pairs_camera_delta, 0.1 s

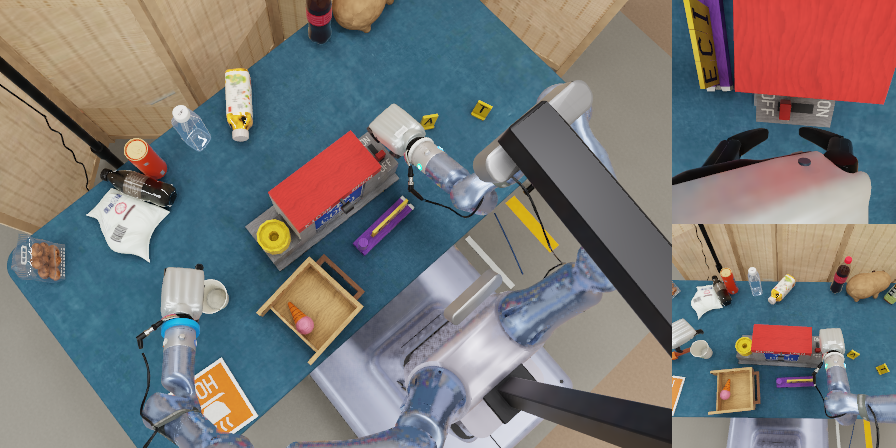R 112 -178 1210, -1 21 98, -69 -71 15, 31, tips -2 74 130, 0 128 136, -11 89 83, -29 88 80, -49 93 78. L -306 152 1153, -1 21 98, -2 -98 21, 95, tips 7 41 134, 7 151 142, 16 85 84, 33 86 78, 51 92 73. Camera 1292, 1 -22 -98

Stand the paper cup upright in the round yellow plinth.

R: position x=+0 y=+0 z=+0 rotation rx=+0.1 ry=+0.0 rz=+0.1 grip=-2 thumb thumb_x=+0 thumb_y=-1 thumb_z=+0 index index_x=+0 index_y=+0 index_z=+0 | L: position x=+6 y=+2 z=+8 rotation rx=+0.1 ry=-0.2 rz=+0.0 grip=+5 thumb thumb_x=+0 thumb_y=+0 thumb_z=+0 index index_x=+0 index_y=+0 index_z=+0
